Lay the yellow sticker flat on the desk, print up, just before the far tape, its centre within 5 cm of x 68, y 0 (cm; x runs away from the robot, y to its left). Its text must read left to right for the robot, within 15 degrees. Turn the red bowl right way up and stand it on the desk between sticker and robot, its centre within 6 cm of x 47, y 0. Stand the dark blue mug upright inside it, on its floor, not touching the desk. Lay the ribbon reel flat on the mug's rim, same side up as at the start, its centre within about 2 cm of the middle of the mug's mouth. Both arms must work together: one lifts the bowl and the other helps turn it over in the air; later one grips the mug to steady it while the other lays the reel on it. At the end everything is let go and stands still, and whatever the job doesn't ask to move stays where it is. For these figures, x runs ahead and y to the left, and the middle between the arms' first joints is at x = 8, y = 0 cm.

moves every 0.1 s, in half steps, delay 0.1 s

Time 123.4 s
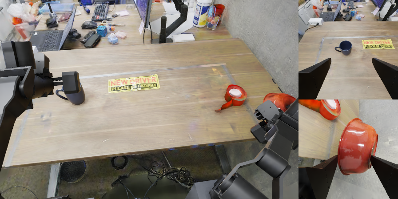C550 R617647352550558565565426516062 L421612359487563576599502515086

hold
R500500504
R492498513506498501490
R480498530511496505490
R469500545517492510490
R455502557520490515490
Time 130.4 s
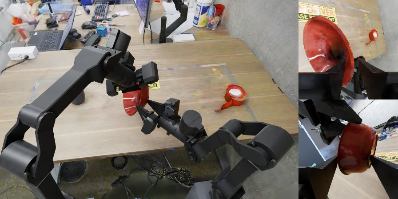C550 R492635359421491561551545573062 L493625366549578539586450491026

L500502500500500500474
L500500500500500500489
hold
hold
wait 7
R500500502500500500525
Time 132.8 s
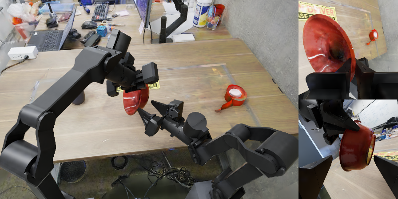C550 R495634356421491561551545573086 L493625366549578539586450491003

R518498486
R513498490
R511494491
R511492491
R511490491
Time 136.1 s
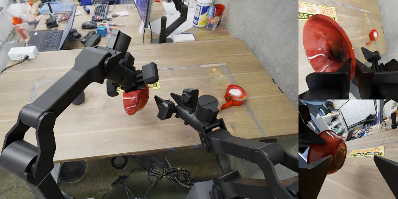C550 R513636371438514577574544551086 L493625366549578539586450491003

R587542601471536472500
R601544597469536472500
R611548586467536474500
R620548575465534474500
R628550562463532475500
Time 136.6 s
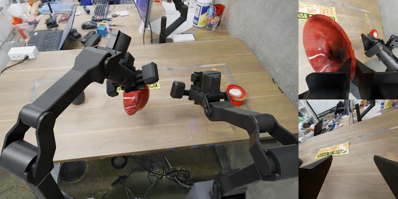C550 R537647394470547583593533515086 L493625366549578539586450491003

R635550546460532477500
R635546530462530479500
R631546514462526483500
R623540502461522485500
R616538492463520488500
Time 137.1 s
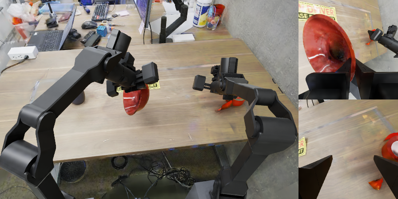C550 R570660402499576566597516483086 L493625366549578539586450491003

R605532484467518490500
R593528481470516494500
R577522477472514495500
R561518479478510495500
R542510485484506498500
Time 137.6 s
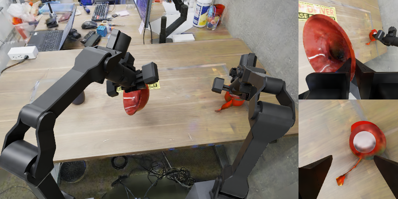C550 R594667397512590542594503467086 L493625366549578539586450491003

R523508491492504499500
R510502497
hold
hold
hold
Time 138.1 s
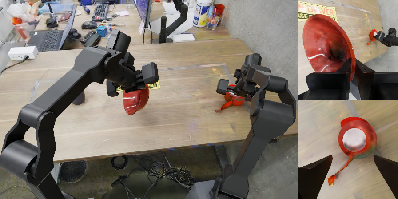C550 R598669396514592537594500465086 L493625366549578539586450491003

hold
L500504502502502502497
L500512502505506507497
L500522502508510515497
L500534502512516522497
L500544504515520528497
L500554502518526532497
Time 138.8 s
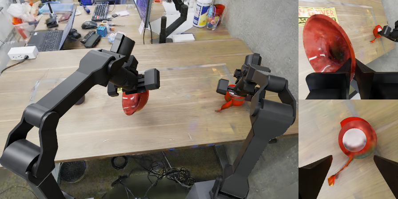C550 R598669396514592537594500465086 L493630366544581540590461480003

L498558500520530537497
L496564500519534543497
L492566499521536547497
L493568495520540549497
L489564493518542549497
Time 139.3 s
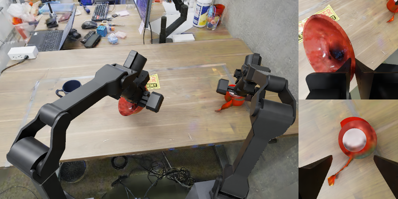C550 R598669396514592537594500465086 L492645366528586542586497449003

L487564490516542550497
L487562488516542550497
L483558488514542550497
L484552486510540548497
L484544486509538543497
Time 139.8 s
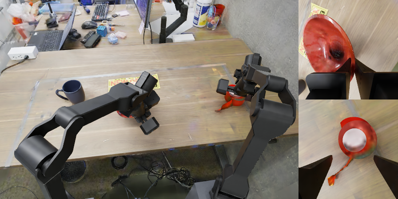C550 R598669396514592537594500465086 L489660363509588547553535423003

L485538488507534539497
L487530490506530535497
L489524491505524529497
L491518493502518520497
L495510495501510512497
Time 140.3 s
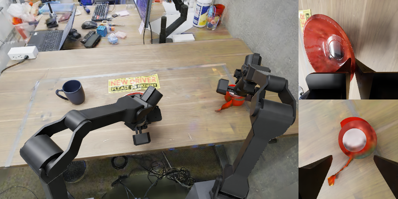C550 R598669396514592537594500465086 L486667361497587550518550415003

L498506498501504506497
L498500500
hold
hold
hold
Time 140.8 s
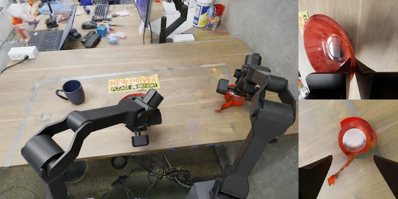C550 R598669396514592537594500465086 L485668360495586551513551415003

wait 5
L502504500
L502508500
L500510502
L498510500
L498510500
L500512498
L500512500
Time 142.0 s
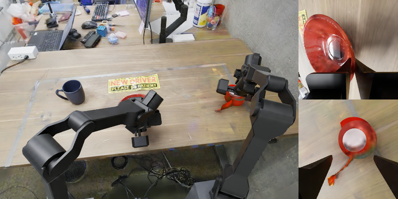C550 R598669396514592537594500465086 L485670360495586551513551415003

L500510500
L498512500
L498512500
L500510500
L500510500
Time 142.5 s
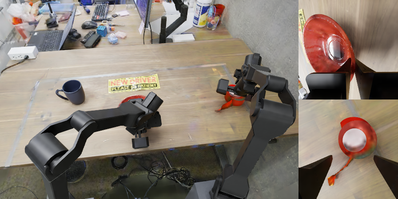C550 R598669396514592537594500465086 L485673360495586551513551415003

L500510500
L498512500
L498510500
L498512500
L500500500
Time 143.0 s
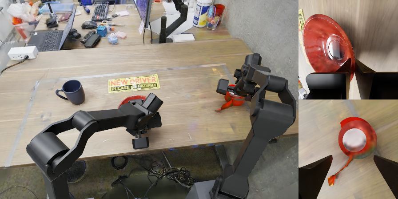C550 R598669396514592537594500465086 L485674361496585552513552416003

L500500500500500500497
hold
L498504498
L498504498
L498504498
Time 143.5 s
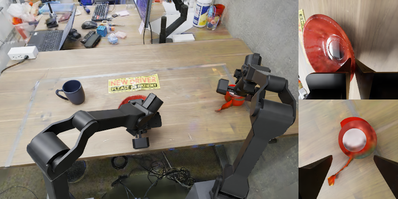C550 R598669396514592537594500465086 L486674361496585552513552416003

L498504500500500500514
L500502500500500500512
L500502498498500500510
hold
hold
hold
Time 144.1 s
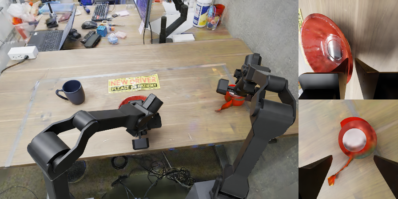C550 R598669396514592537594500465086 L485674361496586551513551415013

hold
hold
L501482490500500500521
L503468478500500502521
L503444478500500500533
L500428482500500500522
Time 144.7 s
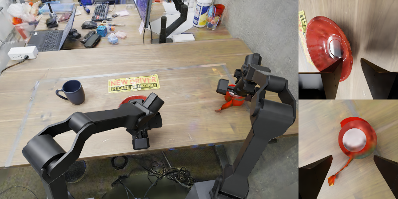C550 R598669396514592537594500465086 L486670358495586551513551415041

L499410488500500500540
L499406492500500500524
L498440498500500500514
L500482498
hold
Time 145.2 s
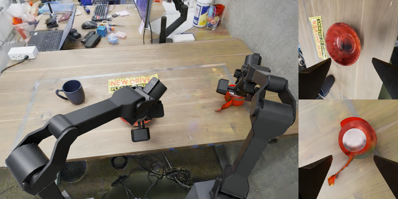C550 R598669396514592537594500465086 L486652357496586552513552415086

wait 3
L498502504500498498500
L495504511503494494500
L487510521505488489500
L480512532506482483500
L475512541509476477500
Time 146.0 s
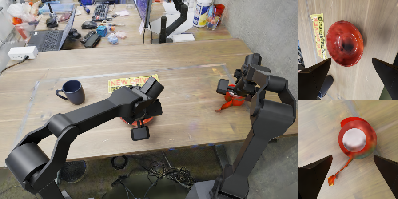C550 R598669396514592537594500465086 L484653360497585553520553417086

L466514548513470473500
L459518554516468470500
L449514558516466466500
L439512559518464464500
L431508558523462462500
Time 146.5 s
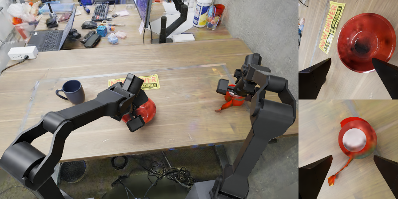C550 R598669396514592537594500465086 L474657372501578563554552434086

L421506555525462463500
L413500550527462461500
L408496543529462461500
L403492535529464463500
L400488526530466465500
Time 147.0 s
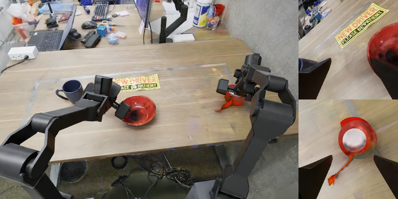C550 R598669396514592537594500465086 L453659384499561579587540470086

L399484516532468468500
L401480506532470470500
L406480497530474471500
L415478490529478475500
L423478485527480479500
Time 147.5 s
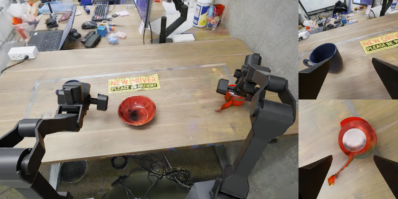C550 R598669396514592537594500465086 L428655387489539591598518504086

L434480482524482483500
L444482481522486486500
L456486481517490490500
L469488486513494491500
L483494492507496495500
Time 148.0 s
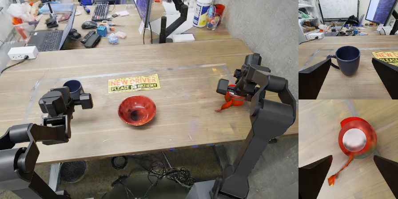C550 R598669396514592537594500465086 L414650383481523595598503519086

L495498495
hold
hold
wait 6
L499510506
L497518512
